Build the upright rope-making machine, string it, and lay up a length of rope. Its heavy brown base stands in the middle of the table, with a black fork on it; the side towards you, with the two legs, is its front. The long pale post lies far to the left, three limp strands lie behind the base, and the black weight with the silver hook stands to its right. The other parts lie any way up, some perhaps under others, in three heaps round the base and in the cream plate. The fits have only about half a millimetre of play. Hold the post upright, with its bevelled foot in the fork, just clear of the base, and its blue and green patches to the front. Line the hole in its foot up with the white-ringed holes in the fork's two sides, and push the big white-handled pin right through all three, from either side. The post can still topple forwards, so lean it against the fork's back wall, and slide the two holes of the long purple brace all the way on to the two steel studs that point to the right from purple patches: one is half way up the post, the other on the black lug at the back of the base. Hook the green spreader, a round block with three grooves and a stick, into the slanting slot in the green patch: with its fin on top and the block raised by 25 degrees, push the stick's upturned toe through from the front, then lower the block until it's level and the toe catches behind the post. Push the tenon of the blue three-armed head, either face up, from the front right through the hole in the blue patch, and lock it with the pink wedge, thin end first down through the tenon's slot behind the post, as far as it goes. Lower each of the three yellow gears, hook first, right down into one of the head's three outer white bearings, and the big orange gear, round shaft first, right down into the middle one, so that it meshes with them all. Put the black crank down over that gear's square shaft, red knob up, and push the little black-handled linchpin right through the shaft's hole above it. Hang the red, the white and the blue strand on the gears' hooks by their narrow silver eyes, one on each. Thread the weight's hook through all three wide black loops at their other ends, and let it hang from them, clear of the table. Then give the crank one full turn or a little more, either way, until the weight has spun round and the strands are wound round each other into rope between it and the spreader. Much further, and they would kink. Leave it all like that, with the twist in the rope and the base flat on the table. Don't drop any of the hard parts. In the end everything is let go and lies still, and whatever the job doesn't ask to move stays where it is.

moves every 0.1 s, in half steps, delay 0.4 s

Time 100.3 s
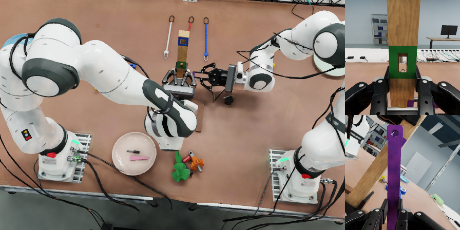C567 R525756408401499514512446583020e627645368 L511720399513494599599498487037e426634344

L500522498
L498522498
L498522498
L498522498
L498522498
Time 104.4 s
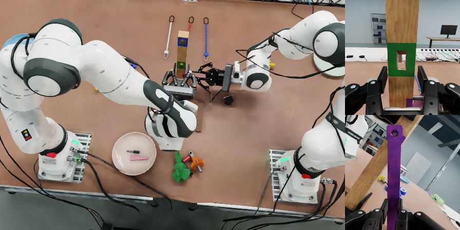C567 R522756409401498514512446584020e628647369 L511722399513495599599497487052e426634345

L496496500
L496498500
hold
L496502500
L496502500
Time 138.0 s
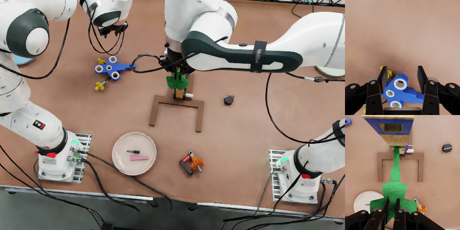C567 R506695366500600498599499484013e617622322 L425752460467592521588523541052e396625361

R508506503
R508504503
R508502503
R506500502
R504498500
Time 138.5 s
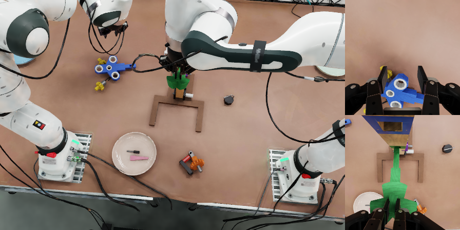C567 R507696367500600498599499484013e617622322 L425752460467592521588523541052e396625361

R502494496
R502494494
R502494496
R504498498
R502500500
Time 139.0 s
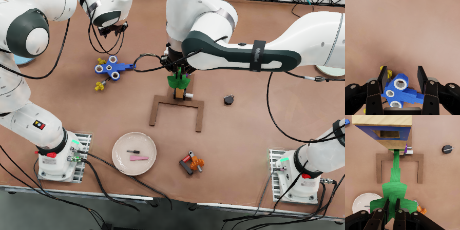C567 R507697368500600498599499484013e618622322 L425752460467592521588523541052e396625361

hold
hold
hold
R500502504
R501504510
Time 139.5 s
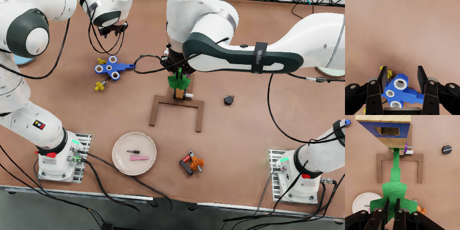C567 R508696367500600499599499484013e618621321 L425752460467592521588523541052e396625361

R501506514
R501508516
R499510518
R499510520
R497512522
R497514522
R500514524
R500516524
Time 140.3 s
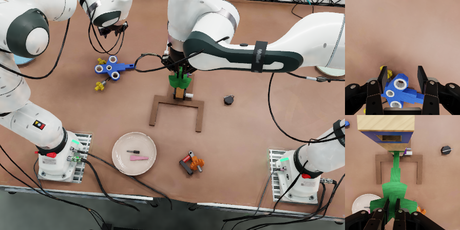C567 R508697368501600499599499483013e618621321 L425752460467592521588523541052e396625361

R500516526
R500516526
R500516526
R498516526
R500516526
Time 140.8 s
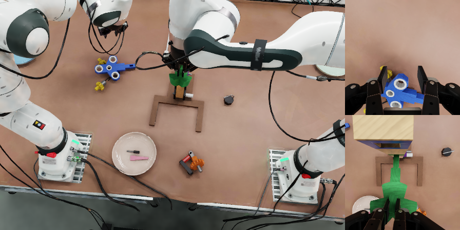C567 R509698371500600499599500483013e618622322 L425752460467592521588523541052e396625361

R500518528
R500518530
R500520532
R500520532
R500520534
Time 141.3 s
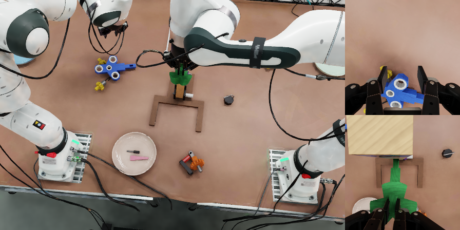C567 R509699373500600498599500483013e618622323 L425752460467592521588523541052e396625361

R500520534
R500520532
R500518532
R498518530
R498518530
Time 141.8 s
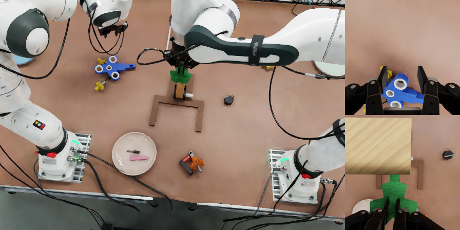C567 R510700376499600498599500483013e618622324 L425752460467592521588523541052e396625361

R500518534
R500520538
R501522540
R503524542
R503524544
R503524544
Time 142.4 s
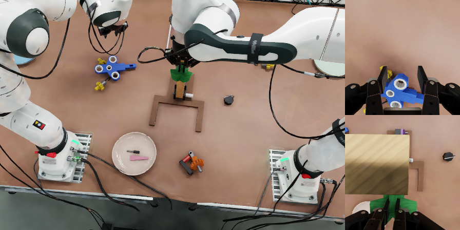C567 R510701378499600498599500483013e618622325 L425752460467592521588523541052e396625361

R503526546
R503526546
R503526548
R500500500500500500490
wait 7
R500506498506500498490
R500510496514500497490
R498512494516500497490
R499516492522500495490
R501518492526502492490
R501516492526502492490
R499516490526502494490
R499516490528502494490
R501514492526502494490
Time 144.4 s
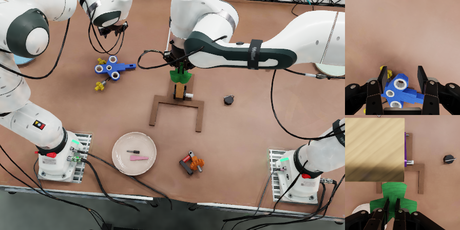C567 R509703377500600504599500484013e618622323 L425752460467592521588523541052e396625361

R501516490526502494490
R501516492528500496490
R500516494526500496490
R499516492526500496490
R501518492528502496490
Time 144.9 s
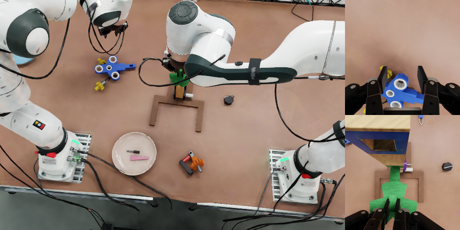C567 R509705375503598518599500484013e618621320 L425752460467592521588523541052e396625361

R500516494526502496490
R500518494526502496490
R500518494528500496490
R500516494526500496490
R500512496518500497490
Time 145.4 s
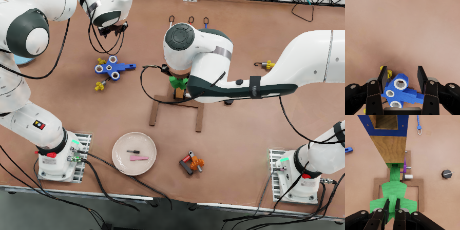C567 R509708373505595532599500484013e619621317 L425752460467592521588523541052e396625361

R500506498512500499490
R498504502508502499490
R498502502506502500490
R498502502
hold
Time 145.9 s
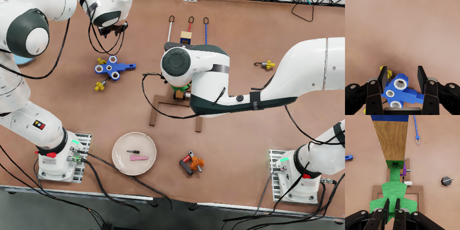C567 R509710372507591542599500484013e618621316 L425752460467592521588523541052e396625361

hold
hold
hold
R496500502
hold
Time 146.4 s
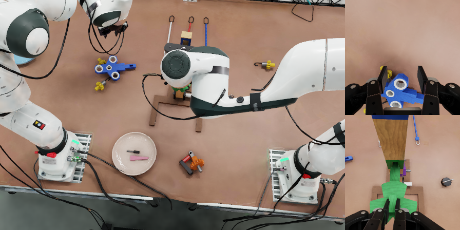C567 R509710372508590543599500483013e618621316 L425752460467592521588523541052e396625361

hold
hold
hold
hold
hold
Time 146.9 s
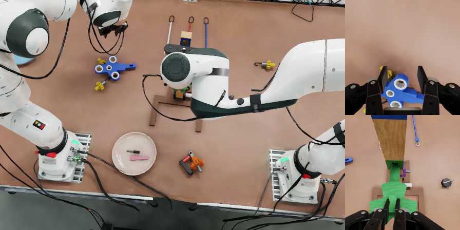C567 R509710372508589545599500483013e618621316 L425752460467592521588523541052e396625361

hold
R498500500498500500515 L506502504484504499500
R498500500500500500515 L510506507466510498500
R497482490500500500515 L517506511446516496515
R497462480500500500505 L522508523433520494515
R500438468 L524520531427522493513
R503420456496502500500 L528532532423522491500
R540432471490510505500 L532544528423522491500
R577450487482518507500 L532552524421522489500
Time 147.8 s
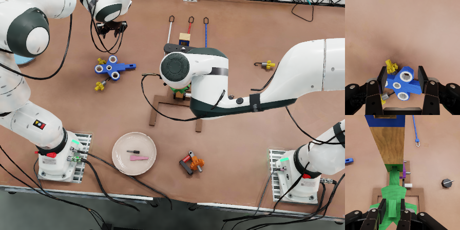C567 R509710373508589545599500483028e618621316 L424750457466594507590530533060e396627363

R615476513477528512500 L533560520421522489500
R641494535475536514500 L533566516421520487500
R651514546473540516500 L535586510421520487500
R645526549473542518500 L536602506425518487500
R602522527481528517500 L535594510445510488500
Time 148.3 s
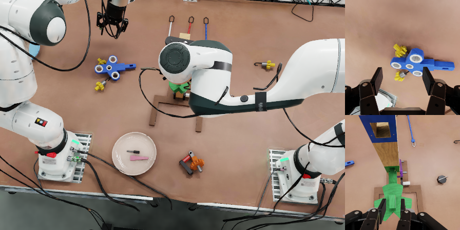C567 R511700370509591541597501476028e621620313 L424750456465588469592538504067e400640380

R594530528479528519500 L534602506455506487500
R592536530477530522500 L530598504465506488500
R572528521481522519500 L526576502475504490500
R580536535481526519500 L522558507485502491500
R585542541479532521500 L517544509493500490500
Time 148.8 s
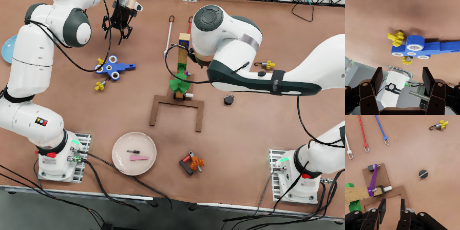C567 R536703382513596524587501451028e630618306 L427761454460566436592532475067e407672399

R595556550477536524500 L511530509497500492500e508568501
R604564561476538526500 L507522510499500492500e504542500
R600572566478536525500 L504520506500500494500
R592578566477536524500 L506522502
R570574556481530521500 L506522500
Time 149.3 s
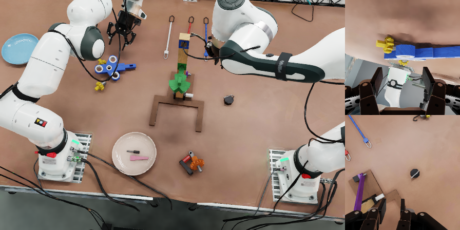C567 R549710390511599511576499436028e632618307 L429768453460560430592527471067e411693403

R551568549485524521500 L504520502
R522544529491514519500 L502512504
R503520510495506514500 L500504506
R490502497497502514500 L500496504
R484490493499502514500 L500494504
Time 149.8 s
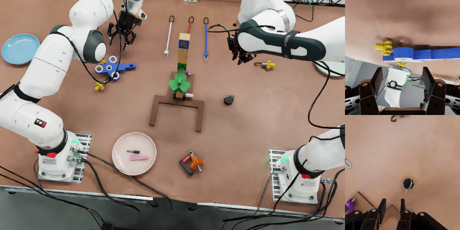C567 R570724404505600497560495420028e633618312 L430769453461560430592525470067e412697403

R484488493501500514500 L500494500
R486488495501500512500 L500496498
R492488495501500510500 L500498496
R498490494501502508500 L500498496
R502494494 L498498496
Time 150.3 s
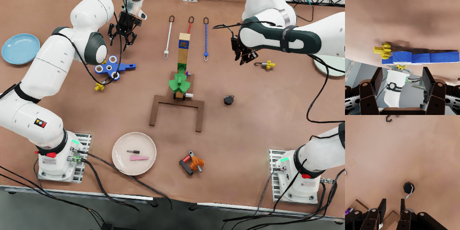C567 R573729407502600493556493418028e632618317 L430771454462561430592524471067e412699403

R506498494 L498498496
R506502494 L498498498
R504504496 L498496498
L500496500
L500496500
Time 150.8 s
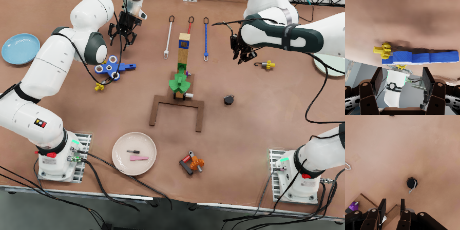C567 R571728407497600493556496417028e633618316 L430771454462561430592524471067e412699403

L500496500
hold
hold
hold
hold
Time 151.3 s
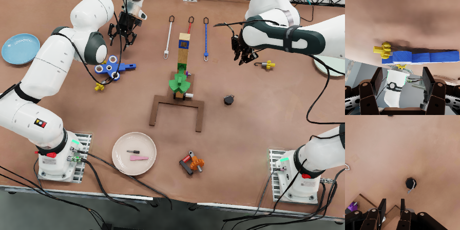C567 R572728406497600494556496417028e633618315 L430771454462561430592524470067e412699403

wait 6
L500500500506500500500
L497500492510502499500
L493496480512502499500
L487484461516504501500
L485478455514504501500
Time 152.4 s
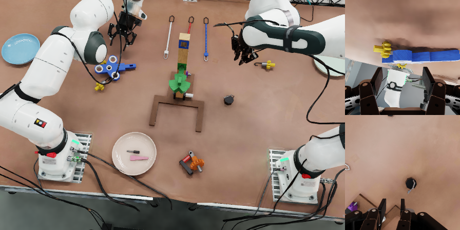C567 R572728406497600494556496417028e633618315 L430771454462561430592524470067e412696403

L478486445514504501500
L476498445514504501500
L477510449512504501500
L479512461510502503500
L484512473506502504500
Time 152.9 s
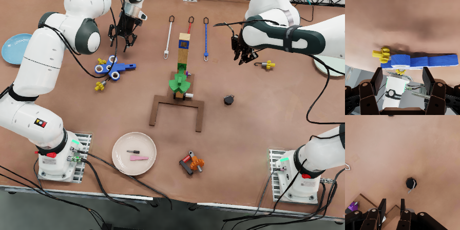C567 R572728406497600494556497417028e633618315 L430772453462568437592525471067e410678401

L489512485506502504500
L492514495506502502500
L494512500506502502500
L494512502
L494510502
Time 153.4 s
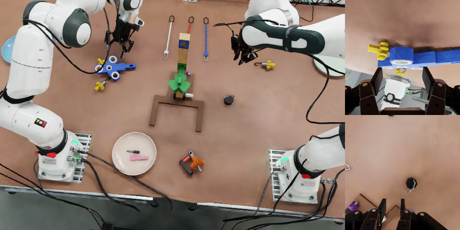C567 R571728407497600493556496417028e633618315 L427773444462570440592526471067e408662395

L496512504
L498508506504504502500
L501504510504504502500
L503500512504504502500
L503500516506504502500
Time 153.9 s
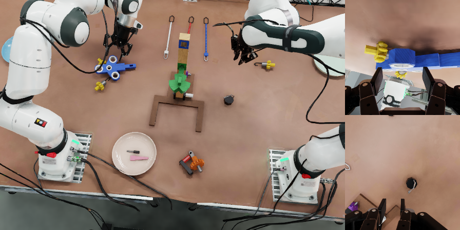C567 R571728407497600493556496417028e633618315 L425776441462570440592526472067e407660395

L503498516506504502500
L503498516506504502500
L503498512
L503500510
L502500506
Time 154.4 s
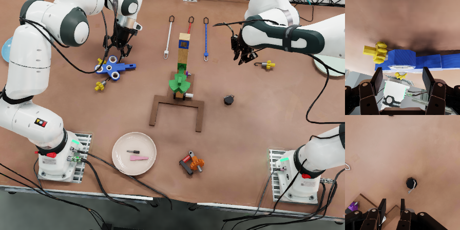C567 R571728407497600493556496417028e633618315 L425776441462570440592526472067e407660395

L500502504
hold
hold
L500502502498500500460
L502502502498500500460
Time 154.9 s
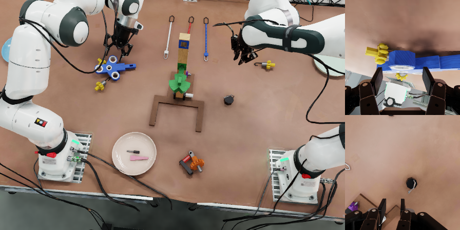C567 R571728407497600493556496417028e633618315 L425776442460572443592528471067e407659394

L502502502498500500460
L502502502498500500460
L502502502498500500460
L502502502498500500460
L502502502498500500460
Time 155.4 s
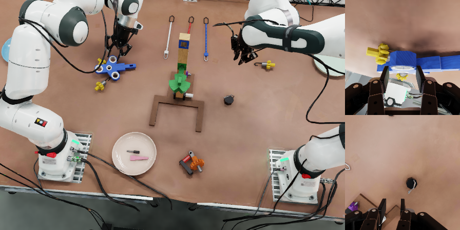C567 R571728407497600493556496417028e633618315 L425776442460572443592528471042e406659395

hold
hold
hold
hold
L500488500
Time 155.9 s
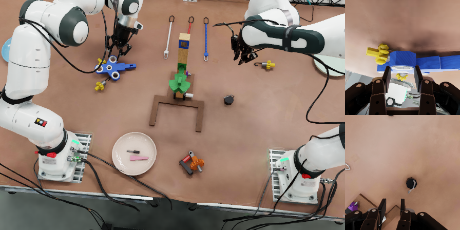C567 R571728407497600493556496417028e633618315 L425776443460571442592528471042e407660395

L500474500
L500456498
L498436496
L498426494
L497418492
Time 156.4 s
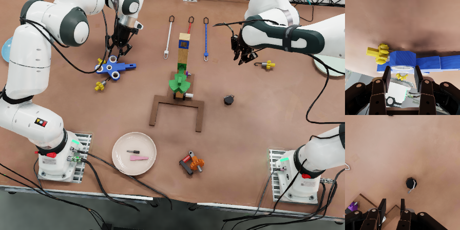C567 R571728407497600493556496417028e633618315 L425776443460571442592528471042e407660395

L495434490
L495452488
L495470486
L495480484
L495482484
